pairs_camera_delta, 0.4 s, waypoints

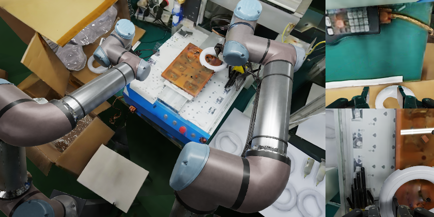R 280 -201 890, 8 31 95, -81 -53 24, 23. L -229 -257 1056, -28 15 95, -66 68 -31, 49. Camera 994, 0 -41 -91

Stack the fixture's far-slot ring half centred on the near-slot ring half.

R: position x=+79 y=+130 z=-37 rotation rx=+0.1 ry=+1.8 rz=-1.4 grip=-23 | L: grip=-1
